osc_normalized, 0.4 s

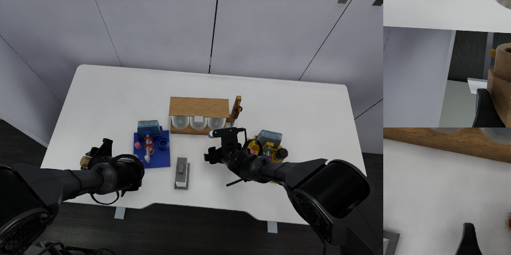R 366 -52 89, 48 18 -86, 26 -96 -6, 56. L 251 333 205, 24 73 -63, -97 17 -18, 30. Camera 83 24 858, 42 4 -91, 9 -100 0

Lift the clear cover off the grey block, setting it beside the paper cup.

[-0.085, 0.248, 0.141, 0.022, 0.013, 0.419, -0.12, 0.136, -0.295, 0.386, -0.573, -0.383, 0.075, 1.00]
